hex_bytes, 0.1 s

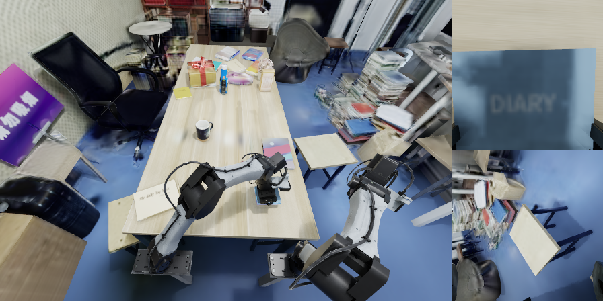R 548 580 335, 70 59 39, -42 79 -45, 98. L 205 750 371, 31 95 -2, 5 -3 -100, 81. Camera 802, 2 77 64, 100 -3 0

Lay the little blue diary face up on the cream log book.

8008008008008008000037A77F97DE80A8047EC967
